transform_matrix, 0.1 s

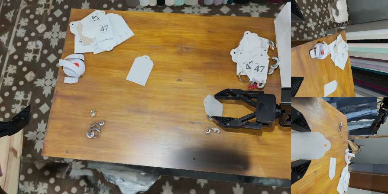R 383 -114 61, 15 95 -29, 99 -16 -1, 59. L 378 426 167, 75 -36 -56, -41 -91 3, 103. Camera 151 26 879, 31 8 -95, 3 -100 -7
right matrix: 0.052 0.988 0.148 0.383 0.287 -0.156 0.945 -0.114 0.957 -0.007 -0.291 0.061; gripper: 0.059
left matrix: 0.521 -0.415 0.746 0.378 -0.211 -0.909 -0.358 0.426 0.827 0.030 -0.562 0.167; gripper: 0.103

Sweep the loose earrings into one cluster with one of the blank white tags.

right matrix: 0.023 0.998 0.057 0.385 0.283 -0.061 0.957 -0.076 0.959 -0.006 -0.284 0.063; gripper: 0.045
